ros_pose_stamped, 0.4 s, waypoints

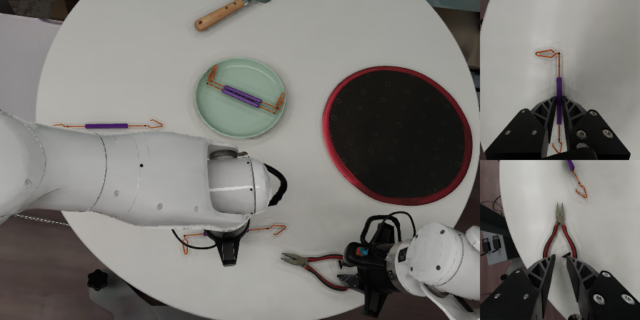R 267 -222 30, 10 32 -94, 95 -30 0, 23. L 341 -18 21, 0 -1 -100, 100 8 0, 7. Camera 148 0 865, 36 -5 -93, -2 -100 5
right_pose: {position: {x: 0.2669, y: -0.2225, z: 0.0297}, orientation: {x: -0.796, y: -0.581, z: -0.136, w: 0.101}}
right_gripper: {position: 0.0232}
left_pose: {position: {x: 0.3415, y: -0.0185, z: 0.0214}, orientation: {x: 0.679, y: 0.734, z: -0.003, w: 0.003}}
left_gripper: {position: 0.0070}

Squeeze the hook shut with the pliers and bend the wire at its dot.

right_pose: {position: {x: 0.2673, y: -0.2227, z: 0.0229}, orientation: {x: -0.794, y: -0.584, z: -0.136, w: 0.102}}
right_gripper: {position: 0.0218}
left_pose: {position: {x: 0.3360, y: -0.0092, z: 0.0153}, orientation: {x: 0.754, y: 0.657, z: 0.002, w: 0.000}}
left_gripper: {position: 0.0000}
